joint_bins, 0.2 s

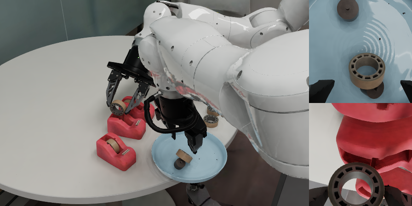R joints -60 -89 69 -72 143 -10 -71, 502 90 76, 20 71 -67, -96 3 -26, 41. L joints 30 -30 -7 -113 6 18 -73, 304 168 68, -9 -15 -98, -85 53 -1, 56. Camera 192 712 562, 26 -78 -57, -95 -32 0

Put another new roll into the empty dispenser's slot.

128 128 128 133 128 132 131 0 133 126 130 131 131 131 136 196
